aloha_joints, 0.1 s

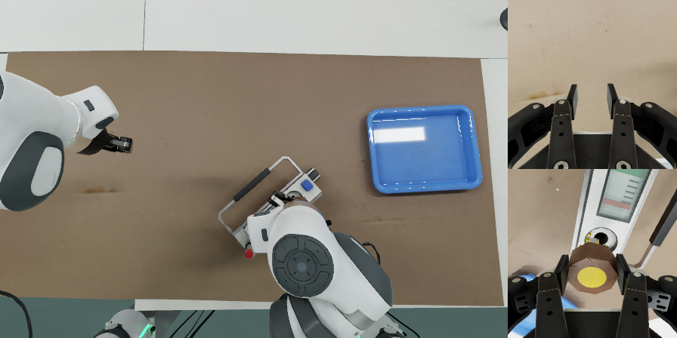R joints 31 -9 8 -121 -13 115 -100, 422 -111 217, 15 -14 -98, 57 82 -3, 49. L joints -13 0 -3 -107 0 109 -2, 561 318 224, 0 0 -100, -15 -99 0, 36. Camera 440 -9 867, 11 1 -99, 1 -100 0
[-0.225, 0.003, -0.050, -1.868, 0.003, 1.899, -0.030, 0.42, 0.550, -0.153, 0.140, -2.112, -0.230, 2.001, -1.737, 0.56]

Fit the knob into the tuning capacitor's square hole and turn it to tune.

[-0.225, 0.003, -0.050, -1.868, 0.003, 1.899, -0.030, 0.42, 0.548, -0.117, 0.141, -2.075, -0.255, 2.007, -1.723, 0.11]
